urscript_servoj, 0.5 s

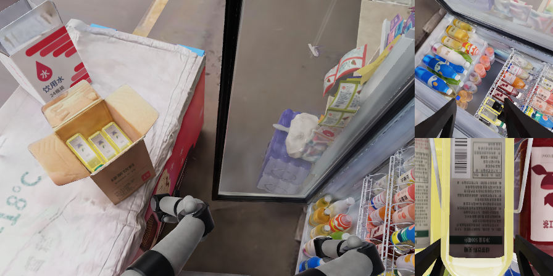R joints -54 47 -118 -67 10 67 -30, 197 -585 -2, -27 -85 -46, 95 -30 0, 67. L joints -50 -40 127 -71 -110 49 -92, 374 50 -40, 35 -82 -45, 46 -27 85, 49. Camera 32 31 1178, 48 2 -87, 6 -100 1
servoj([-0.9345, 0.8193, -2.0515, -1.1679, 0.1764, 1.1768, -0.5238]) # right
rq_move(66) # right
servoj([-0.8734, -0.6995, 2.2229, -1.2326, -1.9213, 0.8537, -1.5971]) # left
rq_move(116) # left

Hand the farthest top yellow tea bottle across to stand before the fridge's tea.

servoj([-0.9916, 0.8077, -2.0804, -1.2509, 0.1818, 1.2298, -0.5562]) # right
rq_move(62) # right
rq_move(119) # left
